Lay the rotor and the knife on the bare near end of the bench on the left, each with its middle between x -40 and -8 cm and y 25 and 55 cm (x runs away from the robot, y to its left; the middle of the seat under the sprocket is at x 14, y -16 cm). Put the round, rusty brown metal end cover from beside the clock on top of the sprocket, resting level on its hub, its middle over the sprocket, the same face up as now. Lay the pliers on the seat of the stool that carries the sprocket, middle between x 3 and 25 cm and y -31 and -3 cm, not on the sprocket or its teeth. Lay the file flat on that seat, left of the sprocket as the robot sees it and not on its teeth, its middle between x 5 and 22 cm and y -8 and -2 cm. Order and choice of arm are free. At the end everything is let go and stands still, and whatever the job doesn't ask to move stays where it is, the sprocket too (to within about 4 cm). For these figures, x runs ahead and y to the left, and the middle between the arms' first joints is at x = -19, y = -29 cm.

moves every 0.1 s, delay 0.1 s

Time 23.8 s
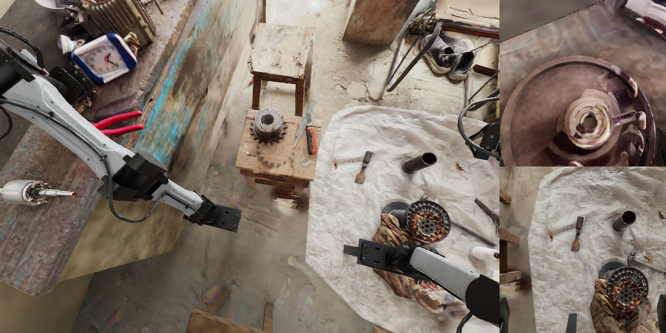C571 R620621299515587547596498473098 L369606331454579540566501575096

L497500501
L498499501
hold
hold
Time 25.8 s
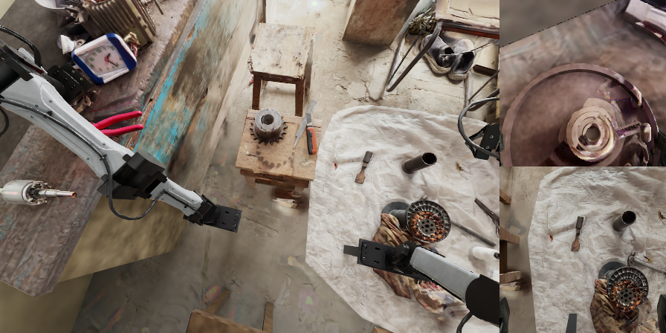C571 R620621299515587547596498473098 L369604331453578541566501575092

L525440469512500516490
L526451475510501513490
L532460478509502511490
L534470479508502510490
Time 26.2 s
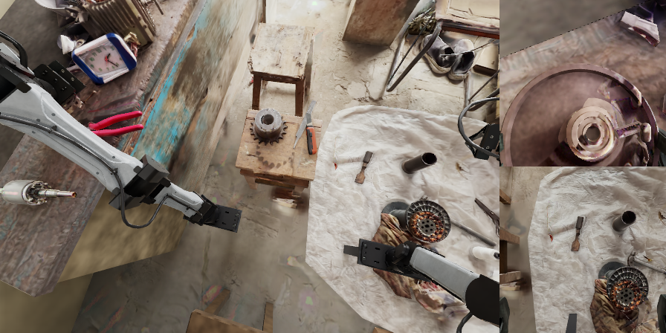C571 R620621299515587547596498473098 L375594323447572544565502576092

L541478485507506508490
L545480491507509507490
L545479501508512508490
L544483507507514507490
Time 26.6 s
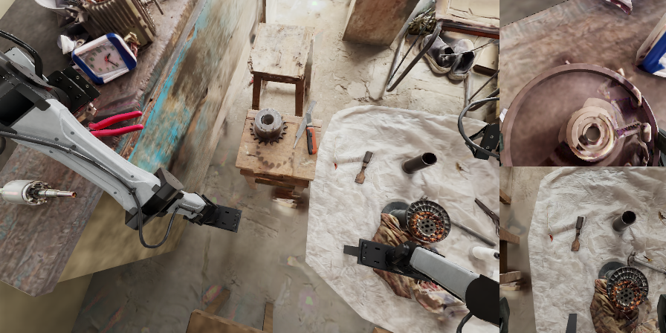C571 R620621299515587547596498473098 L387592318449572548570502572092

L543487512506516506490
L541488513506516505490
L539488514507516505490
L539488514507516505490
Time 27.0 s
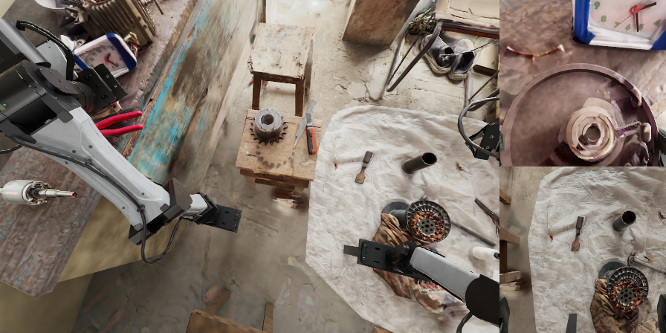C571 R620621299515587547596498473098 L401593321458572555581502559092

L539488515508516504490
L539487516509516504490
L537489517508515503490
L536490518508515502490
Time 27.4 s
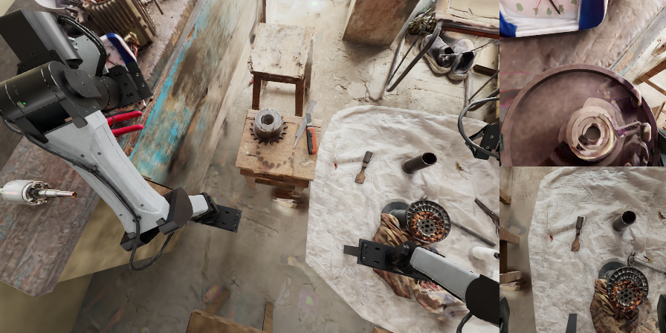C571 R620621299515587547596498473098 L417595328474574562593501537092

L535492519508514502490
L534495519508513502490
L534497520508513501490
L533496521509512501490
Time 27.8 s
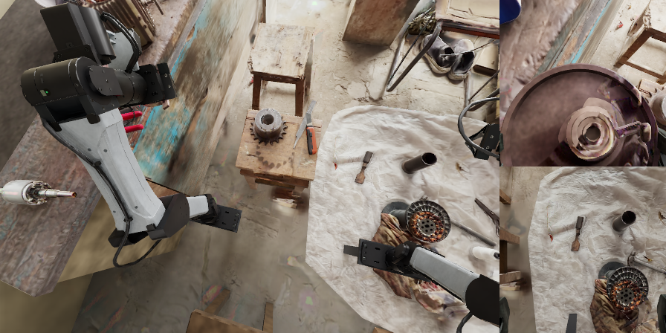C571 R620621299515587547596498473098 L430599332488577562599502517092

L532496521511511501490
L532497522511510500490
L531500521512510499490
L531500522513509499490
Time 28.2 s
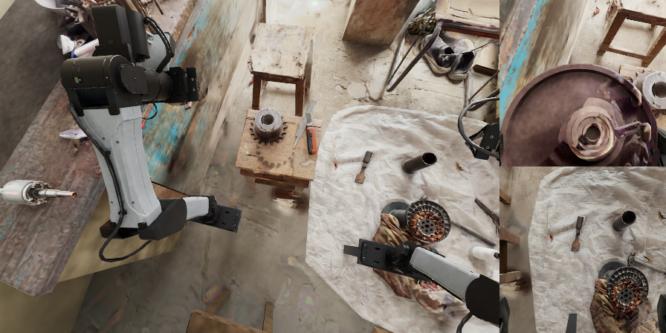C571 R620621299515587547596498473098 L442606337499581559600502500092

L531502522514509499490
L531502522514509498490
L530502522515508497490
L529502522515507497490
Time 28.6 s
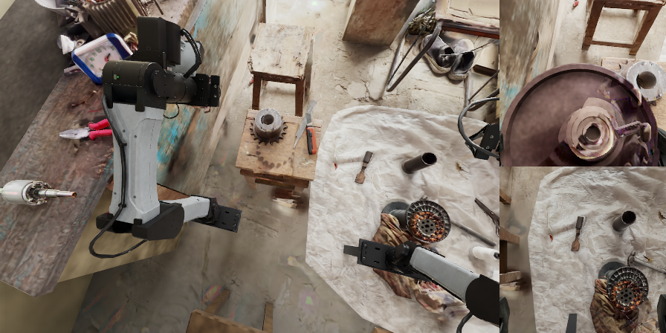C571 R620621299515587547596498473098 L453616341507582556599502486092

L530503522515507496490
L530504522515506496490
L529505522514506496490
L529505522514505496490
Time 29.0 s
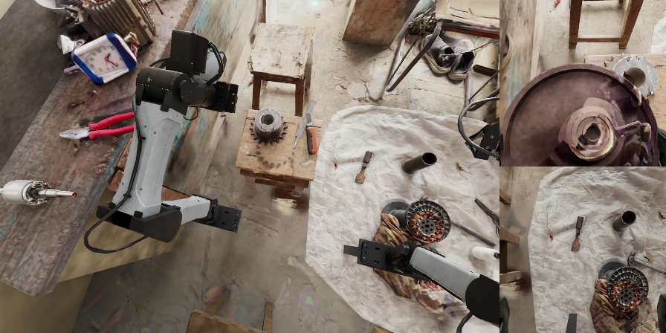C571 R620621299515587547596498473098 L463626344512583554597502475092

L529505522514505495490
L530507523514505495490
L531509524513506495490
L532510525512506495490
